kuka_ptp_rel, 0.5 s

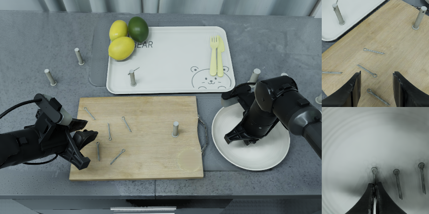R joints 18 101 -75 0 67 -11, 323 -197 19, 1 0 -100, 46 -89 1, 2. L joints 1 63 -47 -46 50 66, 277 181 139, 53 -52 -67, -70 -72 0, 31. Camera 5 11 705, 51 2 -86, 3 -100 -1

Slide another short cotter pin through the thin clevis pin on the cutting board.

R: PTP_REL {A1 2.48, A2 -2.38, A3 -1.90, A4 2.99, A5 -3.05, A6 -12.39}
R: GRIP(0.0)
L: PTP_REL {A1 -2.64, A2 5.17, A3 -7.26, A4 -0.89, A5 5.62, A6 -11.24}
L: GRIP(19.1)
